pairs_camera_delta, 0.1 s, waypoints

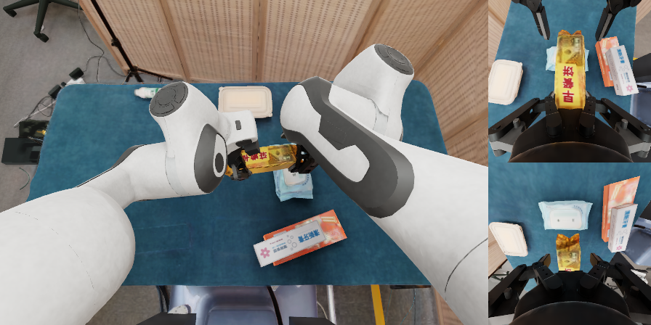R 112 -26 675, -33 39 86, 14 92 -36, 85. L 2 -1 700, 36 30 88, 16 91 -37, 50. Camera 848, -2 -37 -93

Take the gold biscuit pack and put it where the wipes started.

R: position x=-13 y=+11 z=+33 rotation rx=-0.2 ry=+0.1 rz=-0.7 grip=-1 | L: position x=+0 y=+1 z=+0 rotation rx=+0.0 ry=+0.1 rz=+0.6 grip=-40
